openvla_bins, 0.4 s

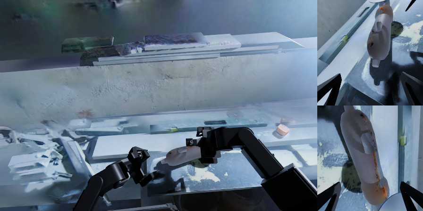R 171 173 771, -29 36 89, -2 -93 37, 92. L -32 228 758, 70 -7 71, 52 73 -44, 92. Camera 782, -4 -76 -65

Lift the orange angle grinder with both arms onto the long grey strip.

128 128 132 121 125 98 233 145 128 132 130 140 149 234
